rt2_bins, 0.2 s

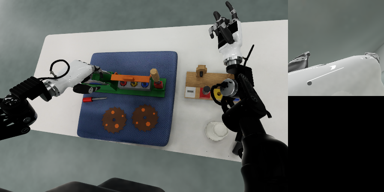R 637 -220 274, 59 40 70, 80 -35 -48, 96, tips -34 81 226, -22 195 195, -40 120 159, -60 125 150, -80 130 142. L 390 161 213, 3 -51 -86, 98 -17 13, 30, tips 36 122 223, 31 169 208, 41 123 159, 61 128 151, 82 135 145. Camera 228 -136 745, 22 23 -95, 14 -97 -20

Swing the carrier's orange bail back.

0 128 128 128 128 128 128 0 128 128 128 128 128 128 128 128 128 128 128 128 128 128 128 131 119 129 127 127 125 158 128 128 128 128 128 128 128 128 128 128 128 128 128 128 128
